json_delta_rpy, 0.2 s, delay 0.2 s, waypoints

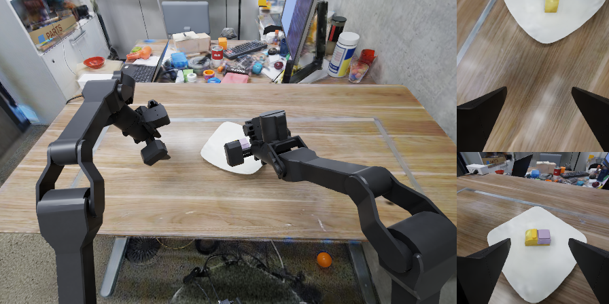R 539 -25 107, 79 33 -51, 38 -92 -1, 80. L 521 228 106, 26 -37 -89, -89 -46 -7, 86. Camera 17 25 622, 68 1 -73, 1 -100 -1

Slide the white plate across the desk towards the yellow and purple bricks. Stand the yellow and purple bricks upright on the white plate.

{"done": true}
